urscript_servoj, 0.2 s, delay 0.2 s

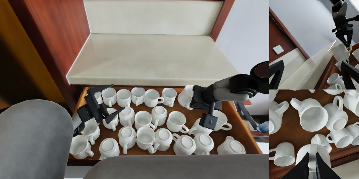R joints -65 82 -81 -128 -52 -22 -37, 385 -184 198, 30 19 -93, 20 95 26, 9. L joints 1 69 -31 -111 -5 -70 3, 370 113 268, 25 -89 37, -63 -44 -64, 87. Torso joints 703. Base. Camera 64 57 624, 70 -2 -72, -1 -100 1
servoj([-1.1271, 1.4361, -1.4117, -2.2293, -0.9113, -0.3766, -0.6470]) # right
rq_move(230) # right
servoj([0.0188, 1.1996, -0.5357, -1.9376, -0.0792, -1.2288, 0.0588]) # left
rq_move(8) # left
set_torso([0.703])
set_base([0.000, 0.000, 0.0000])

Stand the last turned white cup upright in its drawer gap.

servoj([-1.1098, 1.4103, -1.4462, -2.2317, -1.0170, -0.3298, -0.7289]) # right
rq_move(255) # right
servoj([0.0644, 1.1996, -0.4857, -1.9592, -0.0337, -1.2289, 0.0169]) # left
rq_move(5) # left
